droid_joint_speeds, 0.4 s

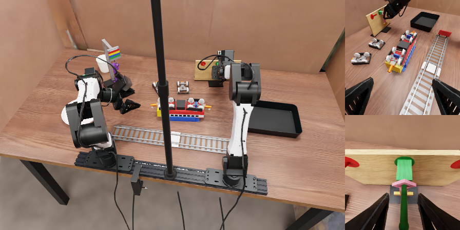R joints 8 119 80 -3 -2 -1, 562 -166 105, 76 15 -63, 18 -98 -1, 40. L joints 23 59 42 -60 62 76, 217 184 194, 46 -76 -46, -86 -51 -1, 85. Camera -472 -96 919, 65 11 -75, 17 -99 0

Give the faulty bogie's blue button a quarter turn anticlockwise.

[0.00, -0.23, -0.16, -0.07, 0.00, 0.00, 0.56, 0.00, 0.00, 0.00, 0.00, 0.00, 0.00, 0.06]
